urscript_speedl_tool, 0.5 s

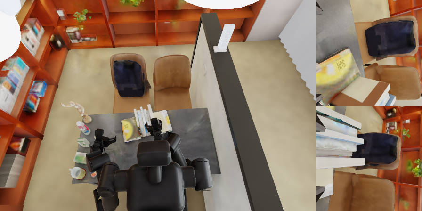R -65 1189 531, -22 50 84, 97 0 25, 80. L -388 1218 452, 16 58 80, 98 2 -21, 107. Camera 1480, -2 87 49, 100 2 0

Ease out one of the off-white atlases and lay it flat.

speedl(in_tool([0.013, -0.046, 0.013, 0.01, -0.02, -0.01]), a=5) # right
rq_move(64) # right
speedl(in_tool([0.000, 0.000, 0.000, 0.00, 0.00, 0.00]), a=5) # left
rq_move(0) # left
